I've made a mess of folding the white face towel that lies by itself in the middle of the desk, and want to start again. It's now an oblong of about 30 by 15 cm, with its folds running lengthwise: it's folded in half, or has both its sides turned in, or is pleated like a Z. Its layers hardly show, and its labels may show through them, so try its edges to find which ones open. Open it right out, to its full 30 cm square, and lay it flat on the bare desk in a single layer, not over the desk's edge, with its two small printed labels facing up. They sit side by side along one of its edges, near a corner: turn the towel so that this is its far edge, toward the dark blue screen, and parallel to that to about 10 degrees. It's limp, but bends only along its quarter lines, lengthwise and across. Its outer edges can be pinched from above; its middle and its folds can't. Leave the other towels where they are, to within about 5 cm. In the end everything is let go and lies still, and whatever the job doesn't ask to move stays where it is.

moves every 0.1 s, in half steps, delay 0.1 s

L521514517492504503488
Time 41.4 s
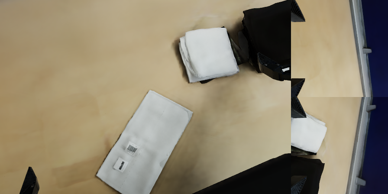C574 R575660335457559569584497555108e608646215 L426658261498556583600500503109e472624140

L540528534483508504488
L558528548481514503490e394530532
L538512535490510504495e421516524
L538514533490512504488
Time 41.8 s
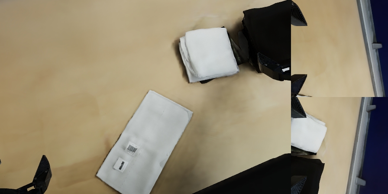C574 R575660335457559569584497555108e608646215 L433663267500565576600502498097e460629144

L545526538483510504488
L557524551483514504490
L538508539492510503500
L537512537491510505487
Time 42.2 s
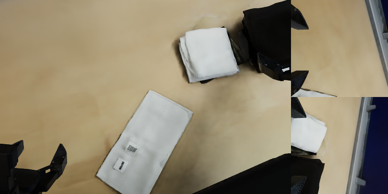C574 R575660335457559569584497555108e608646215 L441669273503573568600504492085e446637158

L546528536483510506488e410508589
L557530547481514505491e372492625
L528518531483508504500e384476595
L538524528476512505489e390478622
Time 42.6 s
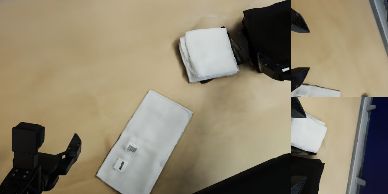C574 R575660335457559569584497555108e608646215 L449674279505578563599506485074e436640172

L545534531470514509489e395470641
L549538529470514509492e408462635
L551546518468516511488e423456635
L549550511468518511491
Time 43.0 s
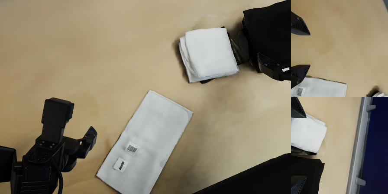C574 R575660335457559569584497555108e608646215 L458679283506587549597506477064e420636192

L542536508477514508493
L546534510478512506489
L553540507474514507490e500478601
L545532507481512505493e497472587
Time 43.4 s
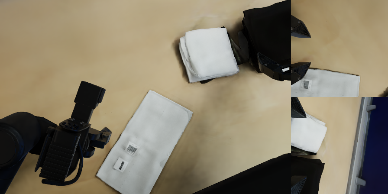C574 R575660335457559569584497555108e608646215 L468688284505595531594506466052e417633212

L537530511482512508489
L543534507478512506491
L545534505478514506493
L522518505488508504500e506472554
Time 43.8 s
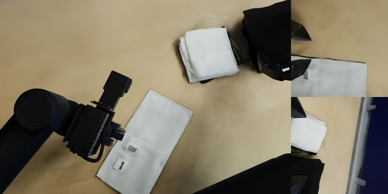C574 R575660335457559569584497555108e608646215 L477695285503599516590504458041e420629228

L517514505492506503490e498466547
L510514506493506508491
L520516504490506504493
L518512503490504503500
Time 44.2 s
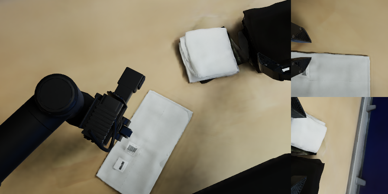C574 R575660335457559569584497555108e608646215 L481698286501600508588503453032e422625238

L512510503493504501500e503472536
L510508502495504502500e497466533
L501506507
L507506503497502503500
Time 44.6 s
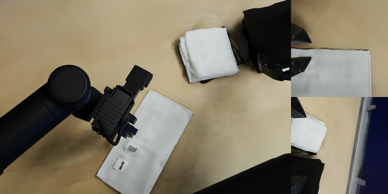C574 R575660335457559569584497555108e608646215 L484700286501600504587501451031e424622244

L511508500496502500500e507476526
L510506502496502500500e505470530
L500502506
hold
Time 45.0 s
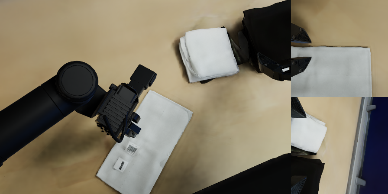C574 R575660335457559569584497555108e608646215 L485701286500600501587500450031e425618248

hold
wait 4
L499504497
L498508495
L496512494
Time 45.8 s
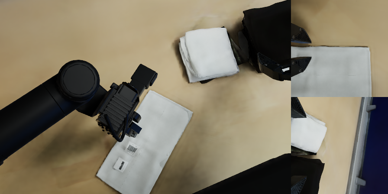C574 R575660335457559569584497555108e608646215 L486702286500600501586500450031e425618249

L496512494499502502500e496490505
L496510494e498488506
L493508497
L496510494
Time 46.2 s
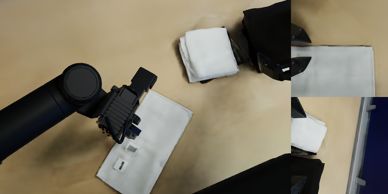C574 R575660335457559569584497555108e608646215 L485704285499600500586501449031e425617249

L496512494
L496512494
L497512497
L496512498
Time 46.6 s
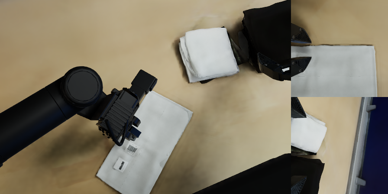C574 R575660335457559569584497555108e608646215 L485706284499600500586501449031e425618248

L496510498
L498510499
L500510500
L500512500
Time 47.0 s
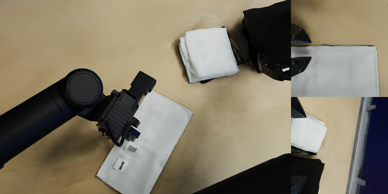C574 R575660335457559569584497555108e608646215 L485708284499600500586501449031e425619248

L500510500
L500510500
L500510500
L500512500
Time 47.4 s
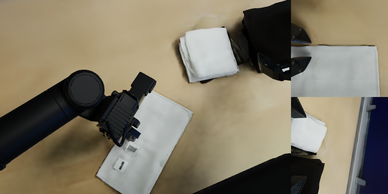C574 R575660335457559569584497555108e608646215 L485709284499600500586501449031e426620248

L498510499
L498510499
L500510500
L501512498
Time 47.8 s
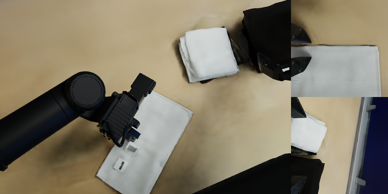C574 R575660335457559569584497555108e608646215 L484711285499600500586501449031e426620248

L501510498
L498510499e500496504
L500500500
L500500500
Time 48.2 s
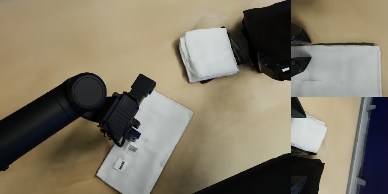C574 R575660335457559569584497555108e608646215 L485713285500600500586500449031e426620248

hold
hold
L498494499
L498488499
